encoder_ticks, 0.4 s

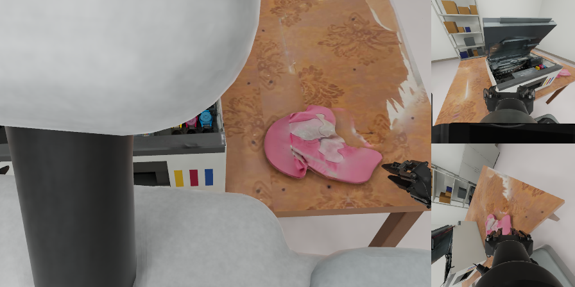R joints 35 3 -118 89 140 -15 -19, 428 -411 76, 59 45 -67, -38 -58 -72, 31. L joints 116 -69 -72 -136 -25 32 32, 299 325 233, 79 -24 -56, -28 -96 2, 89. Camera -119 -109 1028, 52 5 -85, 9 -100 0
2446,2081,703,3063,3642,1876,1831,31,3372,1257,1227,497,1768,2416,2415,89

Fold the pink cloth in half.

2276,2234,672,2920,3768,1939,1571,30,3372,1257,1227,497,1768,2416,2415,89
